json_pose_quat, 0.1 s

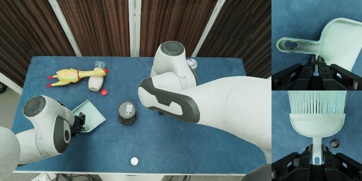R 519 -97 81, -9 7 -99, -59 -81 0, 19. L 365 231 37, -2 -12 -99, 84 -54 5, 6. Camera 221 -31 873, 38 3 -93, 4 -100 -1
{"right": {"position": [0.519, -0.097, 0.081], "rotation": [0.018, -0.949, 0.311, 0.053], "gripper": 0.019}, "left": {"position": [0.365, 0.231, 0.037], "rotation": [0.048, 0.877, 0.477, -0.037], "gripper": 0.006}}

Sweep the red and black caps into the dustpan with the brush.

{"right": {"position": [0.502, -0.120, 0.087], "rotation": [0.017, -0.970, 0.232, 0.065], "gripper": 0.000}, "left": {"gripper": 0.000}}
